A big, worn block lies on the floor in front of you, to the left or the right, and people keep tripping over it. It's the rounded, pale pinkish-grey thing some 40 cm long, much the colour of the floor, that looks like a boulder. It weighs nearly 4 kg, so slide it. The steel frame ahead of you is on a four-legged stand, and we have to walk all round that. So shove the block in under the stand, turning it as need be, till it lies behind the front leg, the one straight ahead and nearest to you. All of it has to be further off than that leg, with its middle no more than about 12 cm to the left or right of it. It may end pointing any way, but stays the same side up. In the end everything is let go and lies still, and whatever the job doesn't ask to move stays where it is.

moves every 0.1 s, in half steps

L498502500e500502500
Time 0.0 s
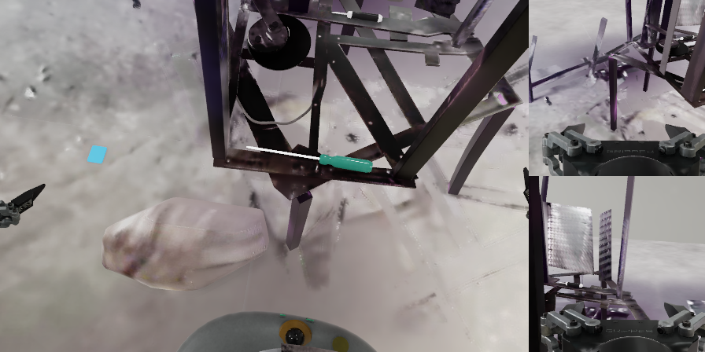C571 R607660315488524596599498513104e595676158 L408667313541560569587497451104e393633171

L495512505500496498500e502506500
L488526510499490494500e502514502
L482540514499486492500e504522501
L477554517498482490500e507528503
L477570519496480489500e507534505
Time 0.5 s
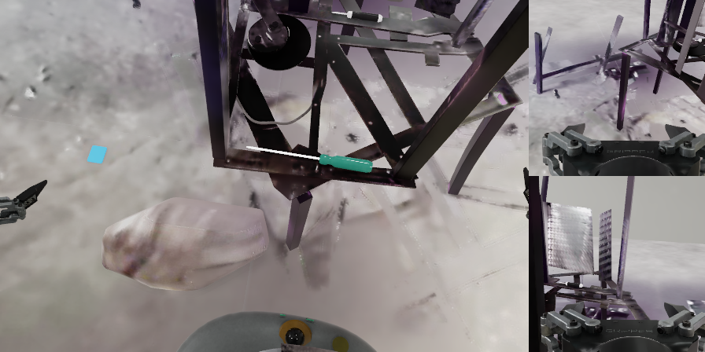C571 R607660315488524596599498513104e595676158 L404677316536558573592492461104e394638172

L479586518493478487500e509540506
L483600517493476485500e512546508
L491616516489474484500e512550510
L500630512487474484500e513552514
L516642507485476486500e515556517
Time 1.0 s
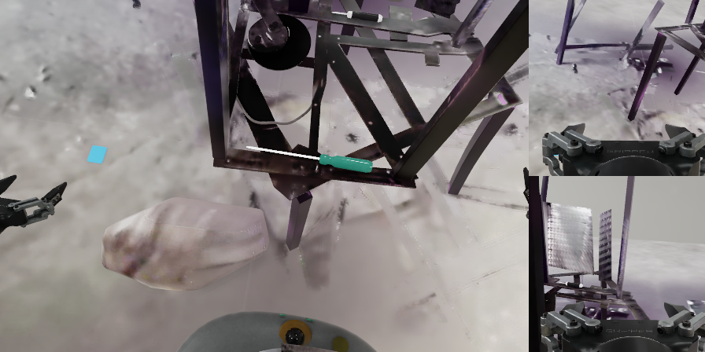C571 R607660315488524596599498513104e595676158 L401705320526561574596479484104e397649175

L531652500481476487500e518558521
L550658497479480486500e517560525
L569662489475482488500e518560529
L584662480474486491500e520560533
L605656474472490493500e521560537
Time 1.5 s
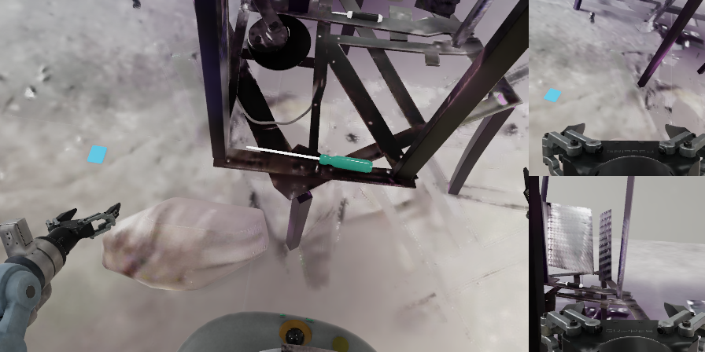C571 R607660315488524596599498513104e595676158 L415746317519574564595470507104e402664181

L614650466471494495500e522558541
L627638460473498497500e522556543
L626626454474502501500e523552545
L629612449474506505500e521550547
L625596448475510507500e521546549
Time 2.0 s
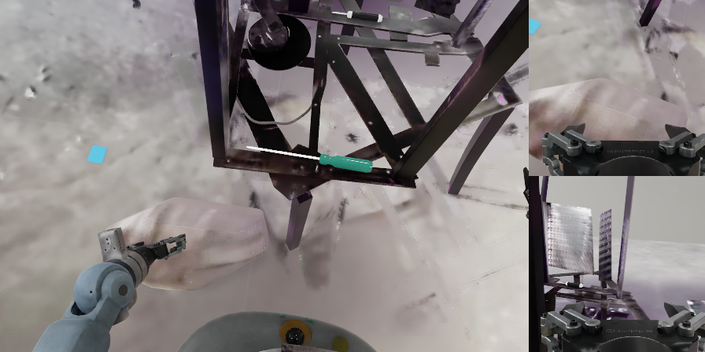C571 R607660315488524596599498513104e595676158 L444778305516588544596476514104e407677192

L620582445477512508500e521542549
L608568445480514512500e521538547
L598556447484516513500e521534545
L585544453488516512500e518530543
L571536456490516512500e516526540
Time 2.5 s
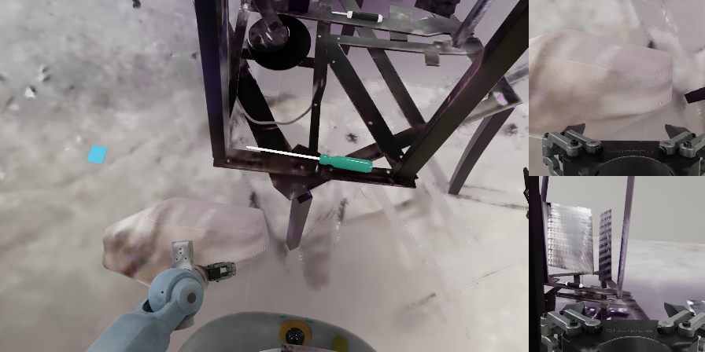C571 R607660315488524596599498513104e595676158 L467793292509595529599489505104e412685202

L556526463490514512500e515522536
L543520471492512512500e514518532
L535514479496510509500e511514526
L525510483497508507500e507508517
L514504489499506504500e504504509
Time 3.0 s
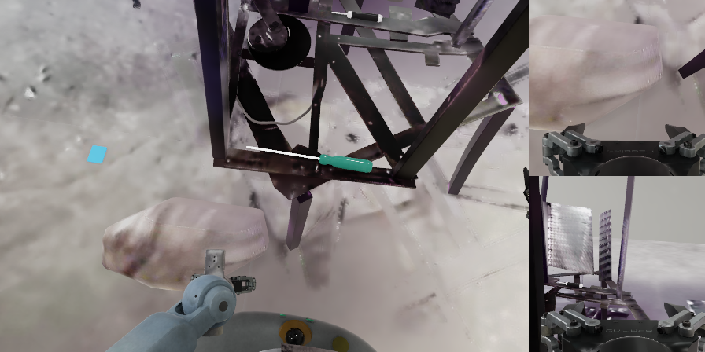C571 R607660315488524596599498513104e595676158 L476797285503597523600497496104e414689209

L506502497e501502506
hold
hold
hold
hold
L501530508500496498460
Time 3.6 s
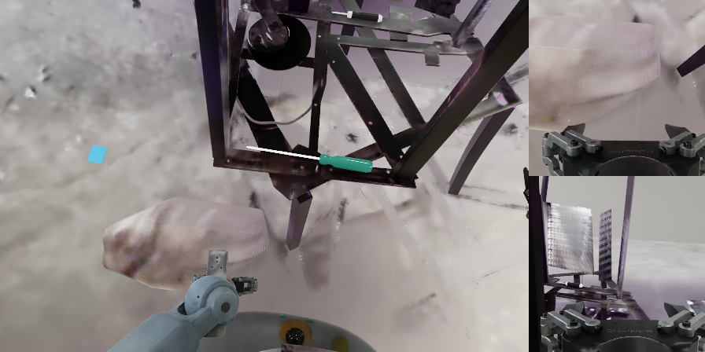C571 R607660315488524596599498513104e595676158 L476797285503597523600498496104e414689209

L505558513499494496460
L503574514499492496460e514516540
L502576510500492498460e512514544
L498574509500494498460
L501576506499492496460
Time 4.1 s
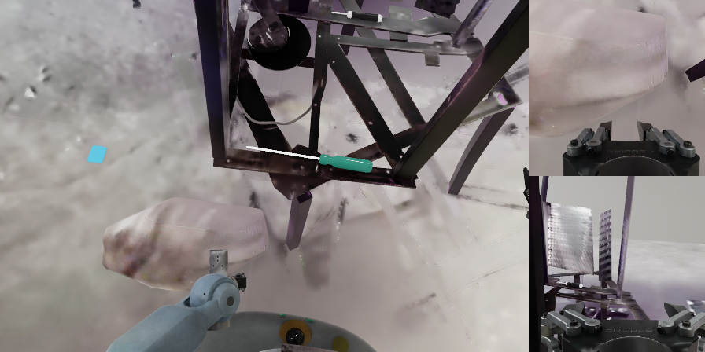C571 R607660315488524596599498513104e595676158 L478816289506597524600493503028e420693218

L499576506499492496466
L499576504499492496480
L497576505500490498494
L497576505497488496500
L498576509497488494500
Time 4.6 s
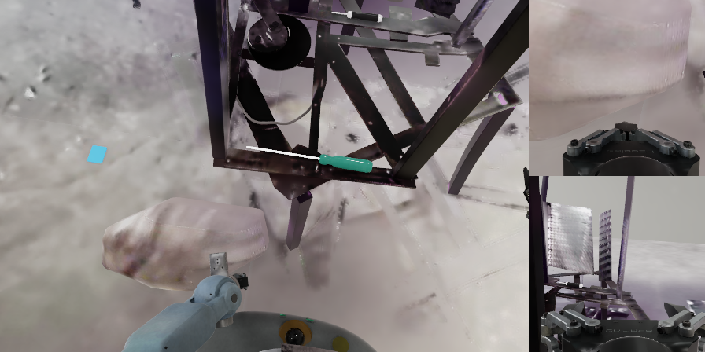C571 R607660315488524596599498513104e595676158 L479834291508597524599489511000e430698223

L492562510499488496500
L489550518499490496500
L491544526499492496500
L488520543
L488500547
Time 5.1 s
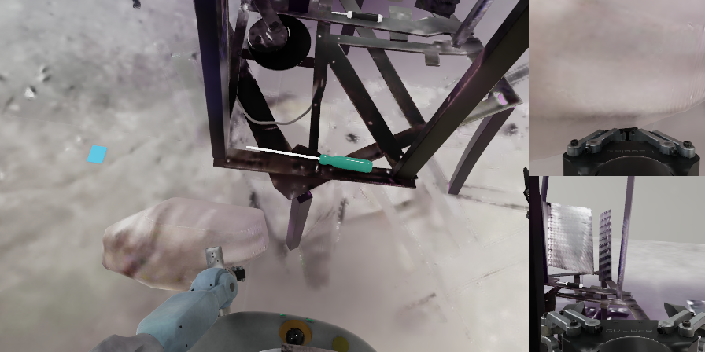C571 R607660315488524596599498513104e595676158 L477844297510597524598486517000e437700231

L493486548502498500500e489496530
L490478553508496500500e484494523
L488468567513498502500
L486462578514496501500
L487464584514496501500
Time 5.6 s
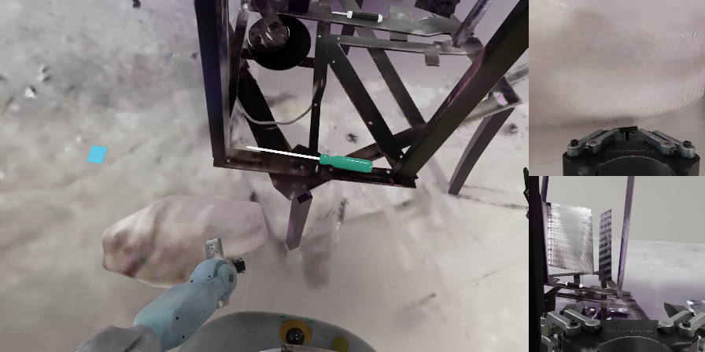C571 R607660315488524596599498513104e595676158 L477841302510596526597485518000e436700235

L489466583514496501500
L492468587515498503500
L493468593515498503500
L495470601516496501500
L497472600516496501500
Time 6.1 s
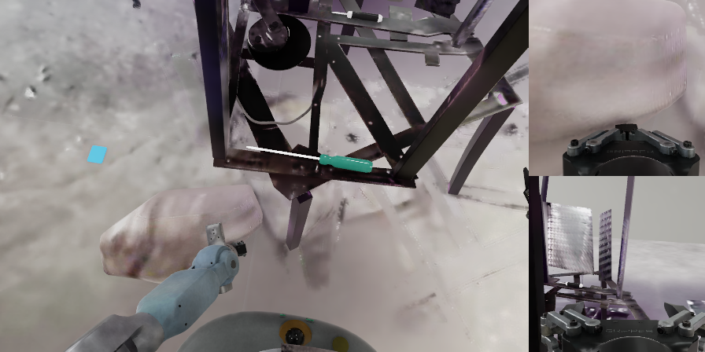C571 R607660315488524596599498513104e595676158 L478837315509594533597485517000e437699240

L493474603517496503500
L490474610517496503500
L484472611516496501500e513490557
L479474606517498503500e510488555
L470476601515498505500
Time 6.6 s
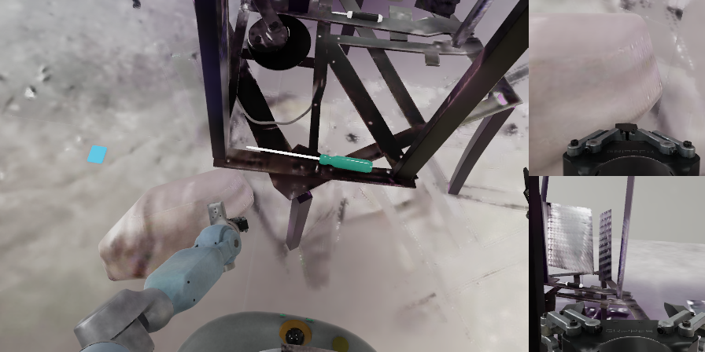C571 R607660315488524596599498513104e595676158 L478834334509591541597483516000e441698249

L466478600515496503500
L464480592515496503500
L459480587513496506500
L484488534505502503500
L500500500500500500500
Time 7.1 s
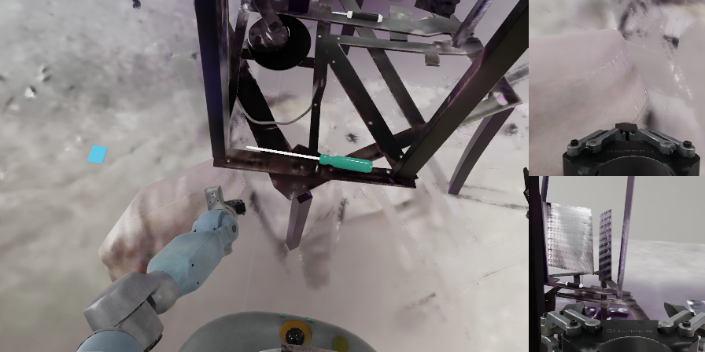C571 R607660315488524596599498513104e595676158 L477831345509588547597482515000e445697256

L500500500500500500500
L500504492
L499502496
L500502498
hold
L499480474499514504500
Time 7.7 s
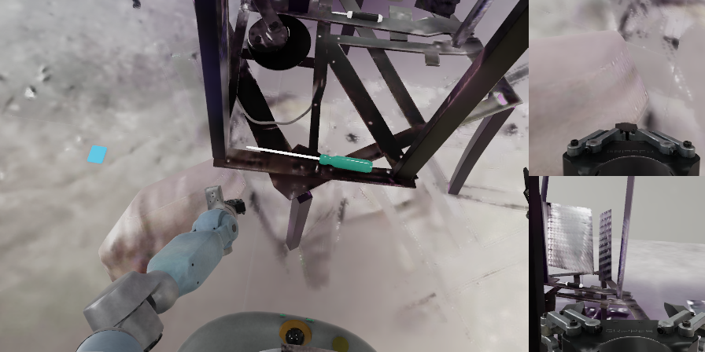C571 R607660315488524596599498513104e595676158 L477831345509588547598483513000e442697255

L497456452495528507500
L492444436495532507500
L495436440495534507500
L484436436495534507500
L468436439495534507500
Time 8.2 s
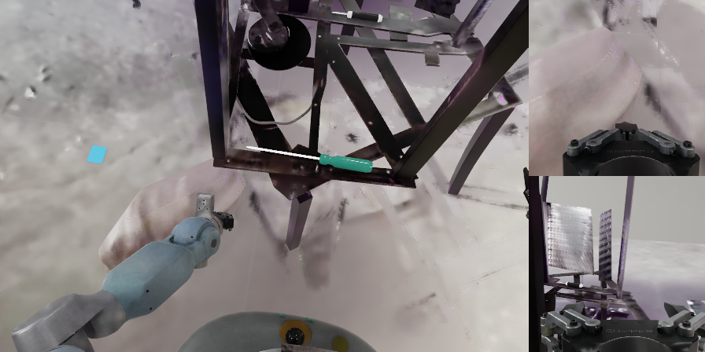C571 R607660315488524596599498513104e595676158 L470817330513591539599492486000e418691245

L461448442495530505500
L462458452497524505500
L461464454497522505500
L455470456496522503500
L448472459497520505500
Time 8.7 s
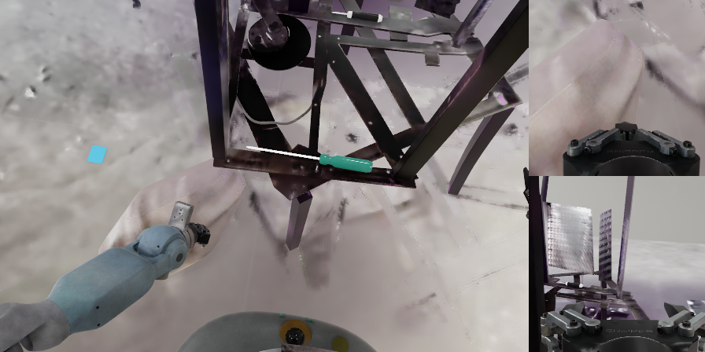C571 R607660315488524596599498513104e595676158 L459808320516593534594495467000e401680242

L443476458495520507500
L472486473496514503500e465462511
L465488476498512502500e468460512
L454484474498516502500
L431482470497518505500
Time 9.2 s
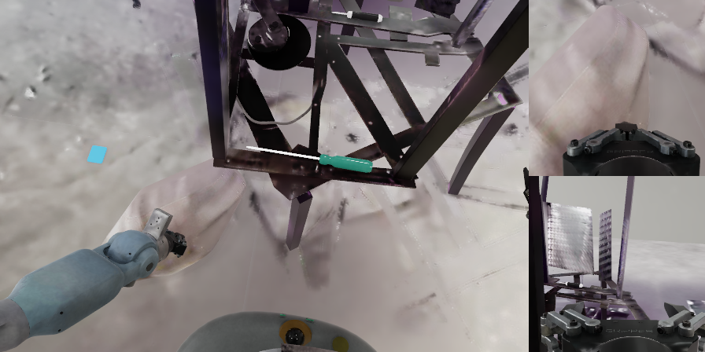C571 R607660315488524596599498513104e595676158 L445803312517594529588499453000e390668243

L464490480496510503500
L463494478496510503500
L452492474496514503500
L426490473497516507500
L457496480499510504500
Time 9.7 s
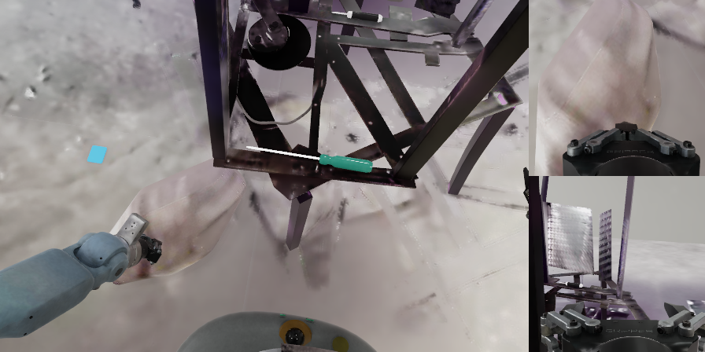C571 R607660315488524596599498513104e595676158 L432800307516595525582501443000e383659243

L457498480498510502500
L447498475498512502500
L420498474497514507500
L454500480496508503500
L454500484496508503500
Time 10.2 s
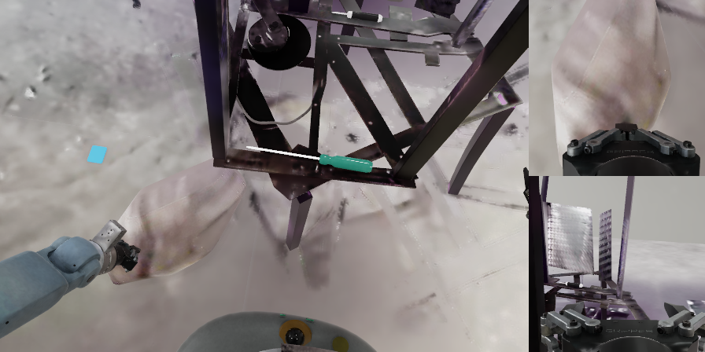C571 R607660315488524596599498513104e595676158 L420800303517596522576501435000e380652243

L445500480496512503500
L421500478497514507500
L451498489499508504500
L455500488498508502500
L446502484498512502500
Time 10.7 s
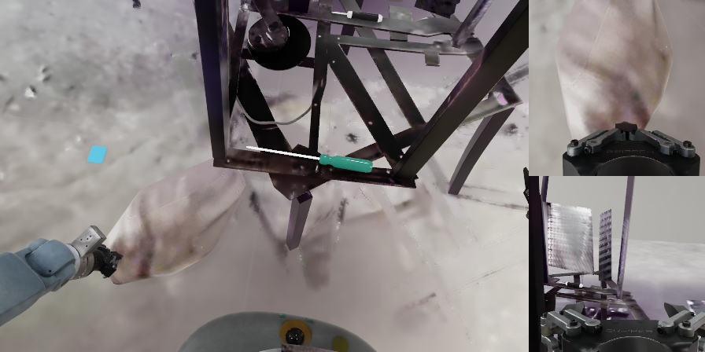C571 R607660315488524596599498513104e595676158 L407800299516597518569502428000e378648243

L423502482497512507500
L449500487499508504500
L462500491498506502500
L466502490498506500500
L462502493498506502500
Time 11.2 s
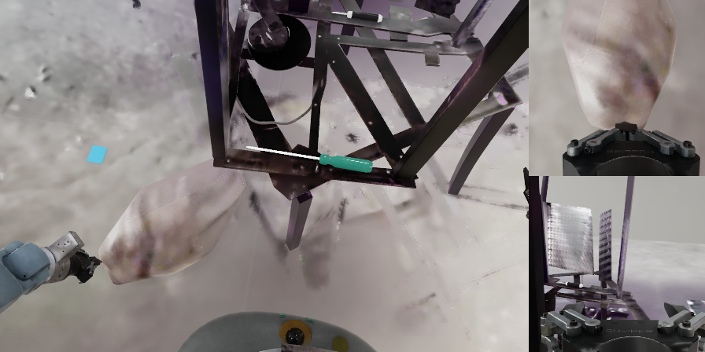C571 R607660315488524596599498513104e595676158 L396800296515598516564502423000e377646243

L469500496
L477500496500504500500
L481500495
L483500495498502502500
L487500496
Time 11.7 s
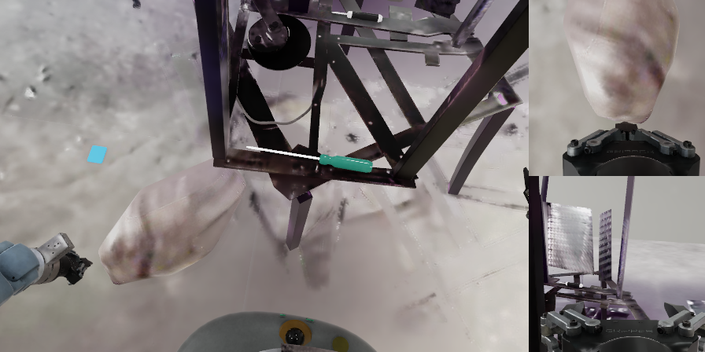C571 R607660315488524596599498513104e595676158 L390800295514598515561503421000e377645243

L489500496500502500500
L489500498500504500500
L487500494
L489500498
L494500499
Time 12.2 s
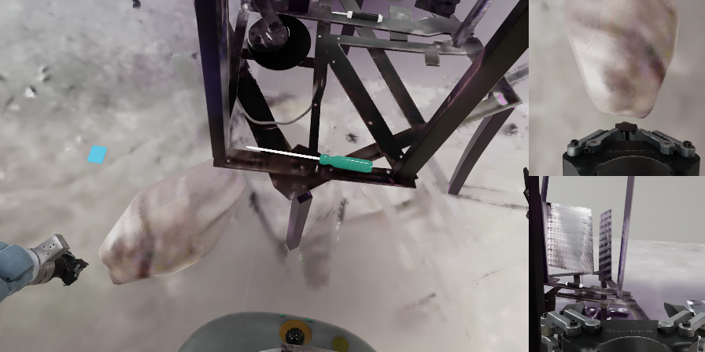C571 R607660315488524596599498513104e595676158 L387800294514598514560503420000e377645243

hold
hold
hold
L496528509503502506500
L488556521504502509500
L490570524506502509500
